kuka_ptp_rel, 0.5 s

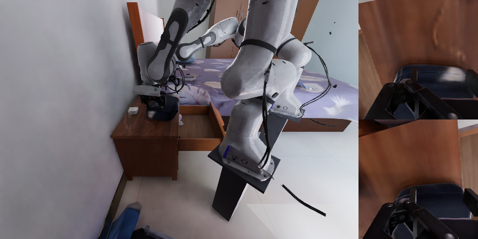R joints 10 59 36 -67 -27 117 -77, 630 126 84, -6 9 -99, -87 -50 1, 75. L joints -22 9 33 -144 -21 153 84, 465 400 87, 6 -6 -100, 83 56 2, 76. Camera -135 791 484, 59 -58 -55, -70 -71 0

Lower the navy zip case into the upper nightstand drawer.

R: PTP_REL {A1 2.13, A2 4.68, A3 -2.30, A4 0.73, A5 -0.81, A6 4.92, A7 0.83}
R: GRIP(74.9)
L: PTP_REL {A1 6.73, A2 9.53, A3 -10.07, A4 3.16, A5 -12.44, A6 5.47, A7 8.95}
L: GRIP(75.5)
